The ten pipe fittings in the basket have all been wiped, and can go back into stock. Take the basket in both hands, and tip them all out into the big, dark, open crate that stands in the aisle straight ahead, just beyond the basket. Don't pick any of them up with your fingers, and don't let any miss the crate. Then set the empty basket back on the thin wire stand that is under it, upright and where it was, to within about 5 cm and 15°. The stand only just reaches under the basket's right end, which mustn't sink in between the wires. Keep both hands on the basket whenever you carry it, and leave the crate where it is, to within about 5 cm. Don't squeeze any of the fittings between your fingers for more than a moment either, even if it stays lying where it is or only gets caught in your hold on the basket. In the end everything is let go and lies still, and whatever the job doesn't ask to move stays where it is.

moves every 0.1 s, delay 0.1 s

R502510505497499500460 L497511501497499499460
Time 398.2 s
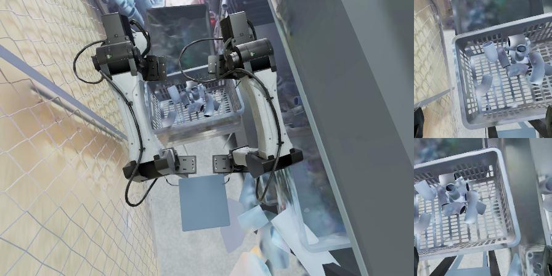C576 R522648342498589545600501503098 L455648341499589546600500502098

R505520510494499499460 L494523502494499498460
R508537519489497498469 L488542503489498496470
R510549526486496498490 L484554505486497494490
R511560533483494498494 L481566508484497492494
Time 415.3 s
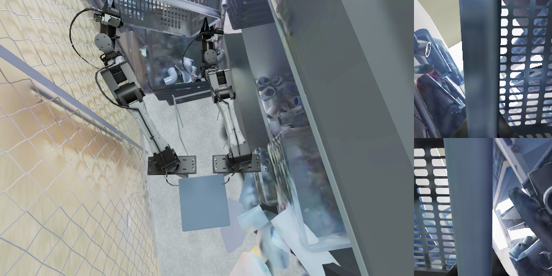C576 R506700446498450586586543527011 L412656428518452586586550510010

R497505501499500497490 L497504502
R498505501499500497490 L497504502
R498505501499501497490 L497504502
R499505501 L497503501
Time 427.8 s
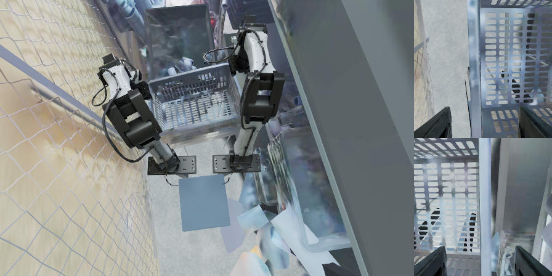C576 R540698369499600505598500518054 L438707342517598510596481522054

R501502501 L499502499
R501502501
R501502501
R501502501
R501501501
L500502499
L500502498
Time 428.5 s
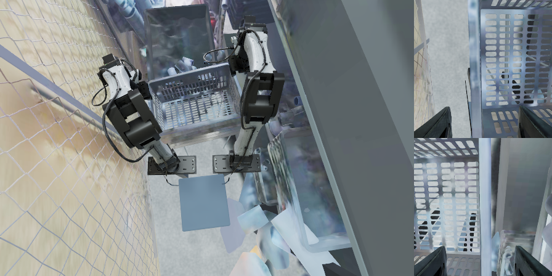C576 R540698369499600505598500518054 L437707342517598510596482522054

L500501498
hold
hold
hold
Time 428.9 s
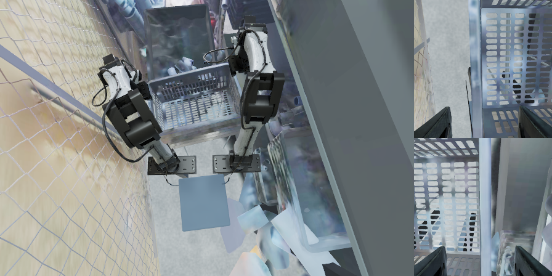C576 R540698369499600505598500519054 L437707342516598509596482522054

hold
hold
hold
hold
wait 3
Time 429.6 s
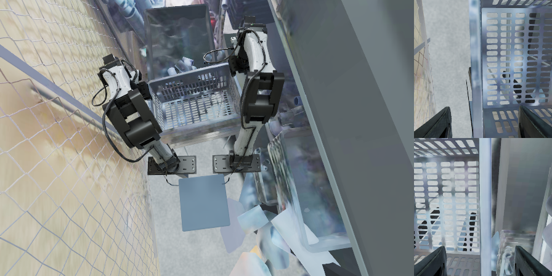C576 R540699369499600504598500519054 L437707342516598509596482522054

hold
hold
hold
hold
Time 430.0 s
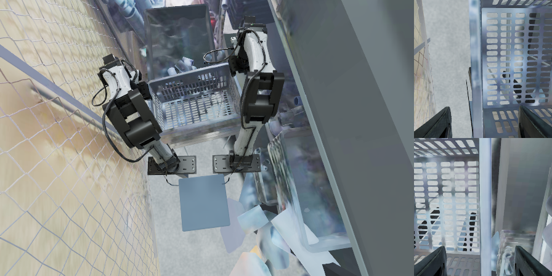C576 R540699369499600504598500519054 L437707342516598509596482522054

done
